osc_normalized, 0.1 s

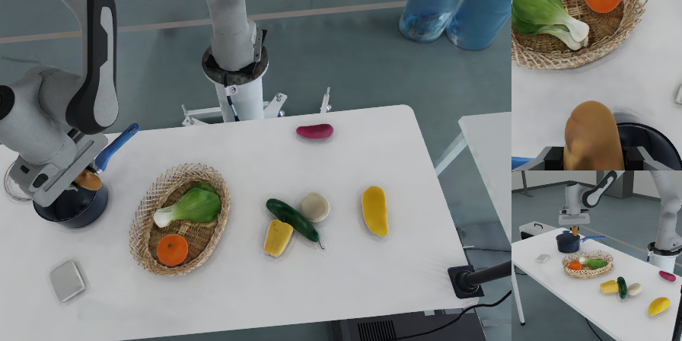R 619 -168 186, -1 1 -100, 95 -31 -1, 40. Camera 836 356 895, -42 -16 -89, -26 96 -5

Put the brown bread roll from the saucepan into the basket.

[0.000, 0.092, -0.002, 0.000, 0.000, 0.000, 0.05]
